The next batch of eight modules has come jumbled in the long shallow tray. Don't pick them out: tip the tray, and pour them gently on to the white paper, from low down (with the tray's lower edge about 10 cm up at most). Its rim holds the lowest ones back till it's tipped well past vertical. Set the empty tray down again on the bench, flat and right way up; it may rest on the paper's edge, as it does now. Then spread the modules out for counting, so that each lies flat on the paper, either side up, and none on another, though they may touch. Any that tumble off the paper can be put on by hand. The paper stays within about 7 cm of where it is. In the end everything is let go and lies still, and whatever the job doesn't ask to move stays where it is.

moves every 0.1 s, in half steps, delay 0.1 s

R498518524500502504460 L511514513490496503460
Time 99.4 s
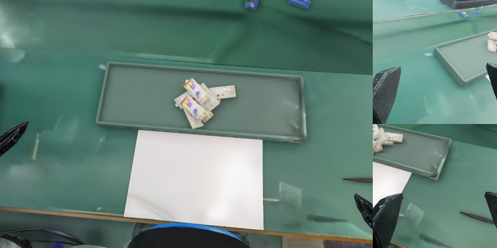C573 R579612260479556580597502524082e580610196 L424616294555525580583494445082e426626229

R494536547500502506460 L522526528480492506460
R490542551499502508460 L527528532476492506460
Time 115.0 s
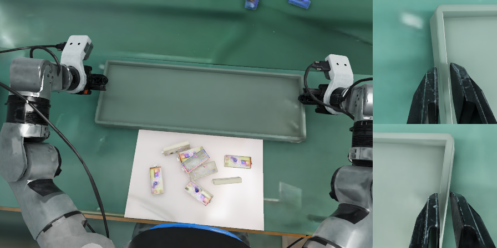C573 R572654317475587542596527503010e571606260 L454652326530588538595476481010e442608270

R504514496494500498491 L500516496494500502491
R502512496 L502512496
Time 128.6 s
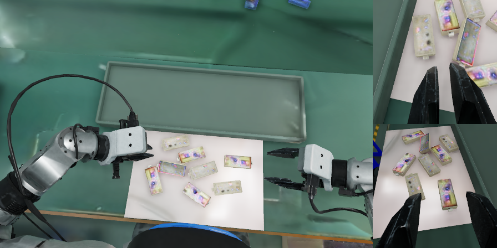C573 R541637271415549519523501597044e585616217 L485650281567574508510502400010e425613244

L496544496492492529500
L488546495493494519500
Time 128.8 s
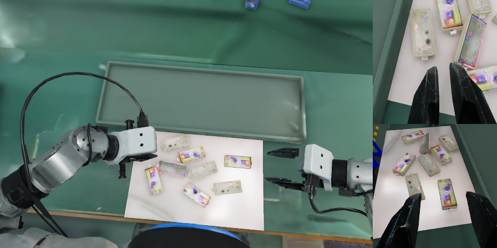C573 R541637271415549519523501597044e585616217 L487653281560580507511500401010e426614248

L493532488497496508500
L503516484
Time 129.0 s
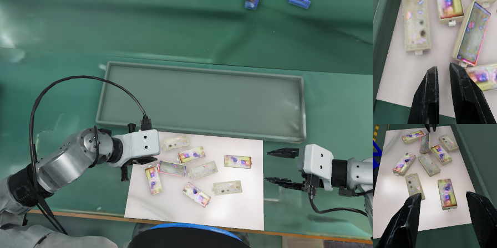C573 R541637271415549519523501597044e585616217 L486656280558581506512499401010e427615248

L525508484
L543504489
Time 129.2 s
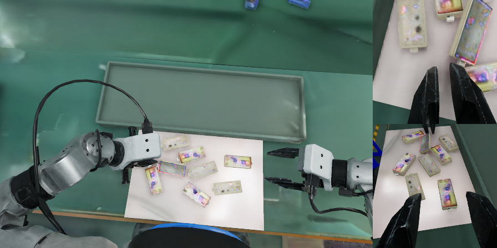C573 R541637271415549519523501597044e585616217 L488657278557582507513500401010e428617250

L530492496
L506486494496500506500
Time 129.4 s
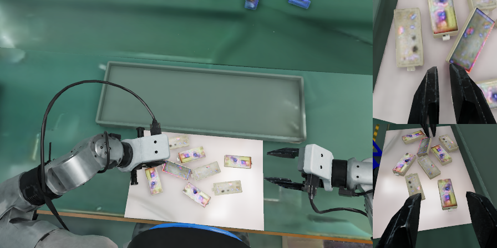C573 R541637271415549519523501597044e585616217 L492656278558581507512500401010e429619252

L494470496498500506500
L496458500
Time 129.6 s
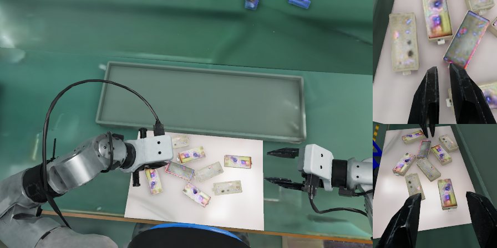C573 R541637271415549519523501597044e585616217 L492653278557582507512500401010e430618254

L474458500501500490500
L454462502502502478500
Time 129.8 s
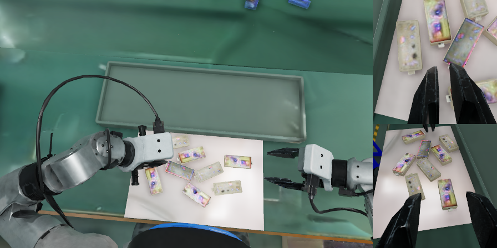C573 R541637271415549519523501597044e585616217 L491650277558581506512499401010e428615251

L450458506506504467500
L464442525519508460500e476464422
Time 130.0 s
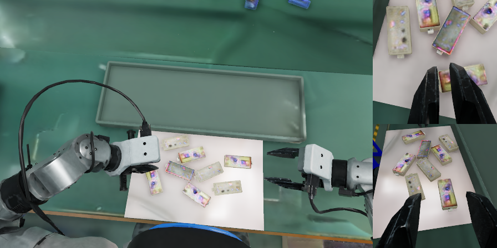C573 R541637271415549519523501597044e585616217 L485649274565576502512492401010e425612243

L468438527521508460500e487494441
L470442524521508464500
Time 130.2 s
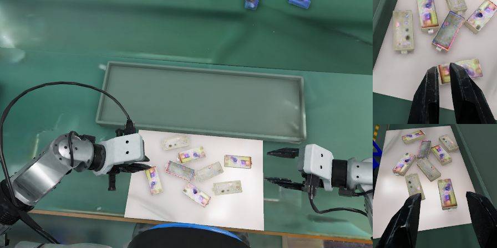C573 R541637271415549519523501597044e585616217 L482645275574567502510493401010e423611237

L469448520518506467500
L467458513512506469500
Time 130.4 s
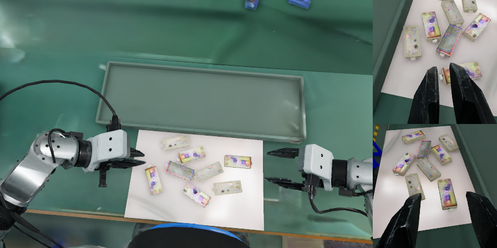C573 R541637271415549519523501597044e585616217 L480640277582557504507497400010e423613233

L475476510507502481500
L485492507504500494500
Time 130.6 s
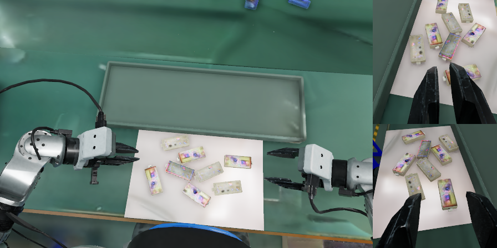C573 R541637271415549519523501597044e585616217 L478637278587549505507499400010e423615232

L494502502
L496504500
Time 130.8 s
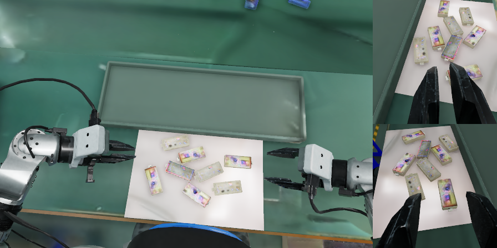C573 R541637271415549519523501597044e585616217 L477636278587549505506500400010e423616232

L496504500
L496504502
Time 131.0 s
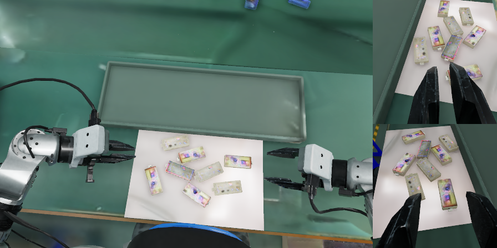C573 R541637271415549519523501597044e585616217 L477636278587549505506500400010e423616232

L496504502
hold
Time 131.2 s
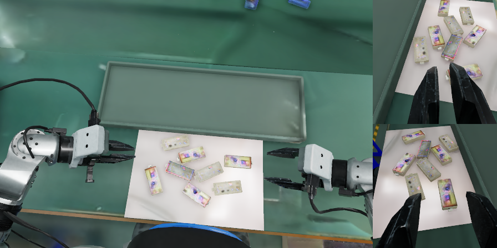C573 R541637271415549519523501597044e585616217 L477636278587550506507500400010e423616232

hold
hold
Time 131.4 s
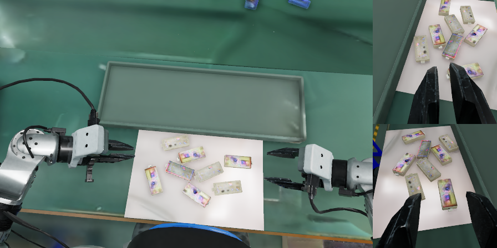C573 R541637271415549519523501597044e585616217 L477637278586550506507500400010e423616232

hold
hold
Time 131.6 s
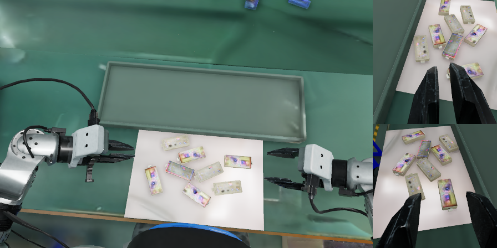C573 R541637271415549519523501597044e585616217 L477637278586550506507500400010e423616232

hold
hold
R510486499500500500539 L490484501502500500540
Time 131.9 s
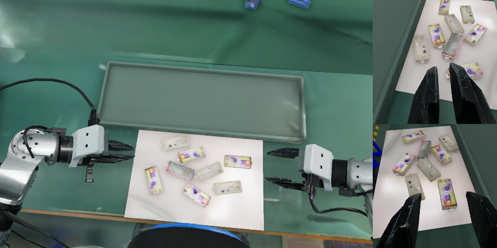C573 R541637271415549519523501597044e585616217 L477637278586550506507500400010e423616232

R520470498500500500539 L482470501502500500540
R526460498500500500524 L472458504502500500540
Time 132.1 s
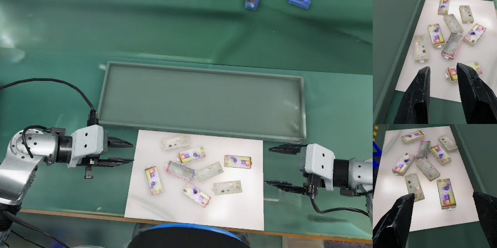C573 R543635271415549520523501597076e586614217 L475635278586551506506500400043e423615231

R528456498498500500506 L472452504500500498540
R518472499 L482466501500498498527
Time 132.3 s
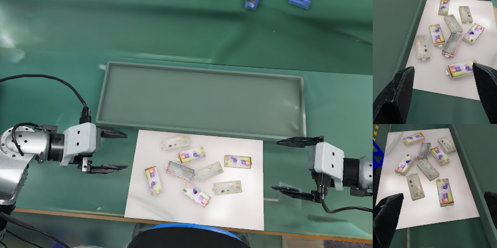C573 R545632271415550519522501597081e586612217 L473632278586551505505501400071e423614231

R510486501 L492480501500498498511
L500492500
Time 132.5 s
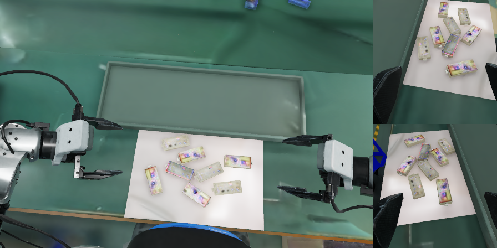C573 R546630271415550519522501597081e586611217 L472630279586551506506501400082e423613231

L500494500
L502496500
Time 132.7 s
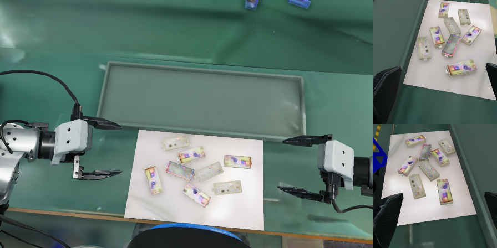C573 R546630271415549519522501597081e586611217 L472630279586551506506501400082e423613231

L502496500
hold
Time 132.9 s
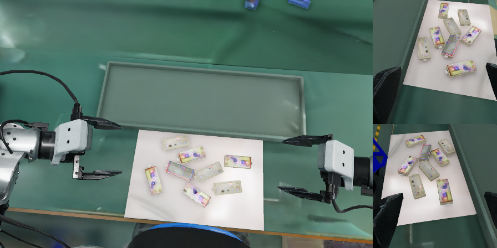C573 R546630271415549519522501597081e586611217 L472630278586550505506500400082e423613231

hold
hold
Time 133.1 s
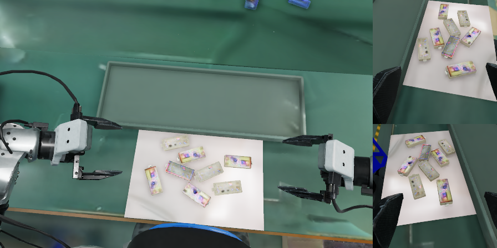C573 R546630271415549519522501597081e586611217 L472629278586550505506500400082e423613231

hold
hold
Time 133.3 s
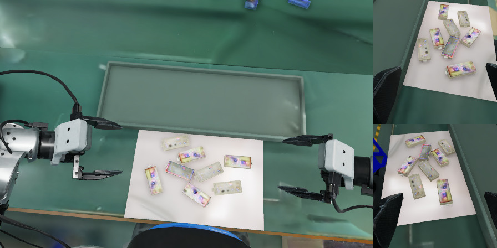C573 R546630271415549519522501597081e586611217 L472629278586550505506500400082e423613231

hold
hold
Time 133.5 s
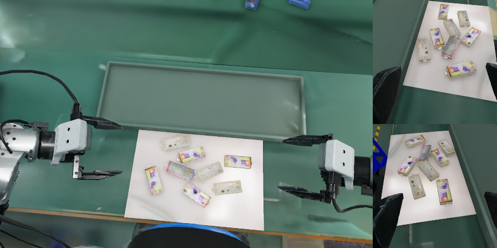C573 R546630271415549519522501597081e586611217 L472629278586550505506500400082e423613231

hold
hold
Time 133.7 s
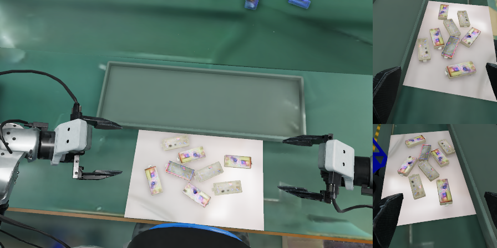C573 R546630271415549519522501597081e586611217 L472629278586550505506500400082e423613231

hold
hold
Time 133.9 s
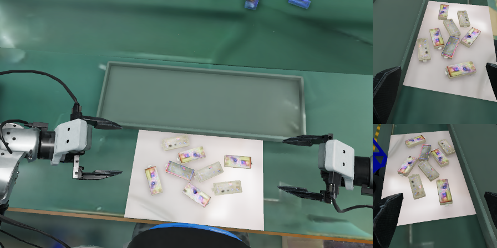C573 R546630271415549519522501597081e586611217 L472629278586550505506500400082e423613231

hold
hold
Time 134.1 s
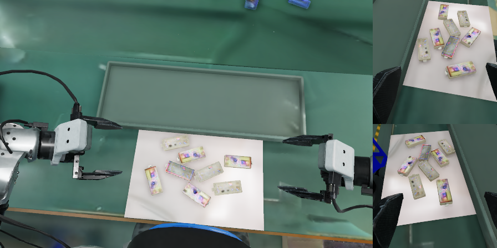C573 R546630271415549519522501597081e586611217 L472629278586550505506500400082e423613231

hold
hold
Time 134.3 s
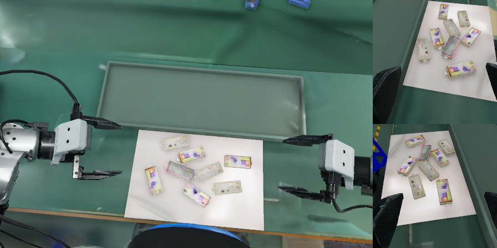C573 R546630271415549519522501597081e586611217 L472629278586550505506500400082e423613231

done
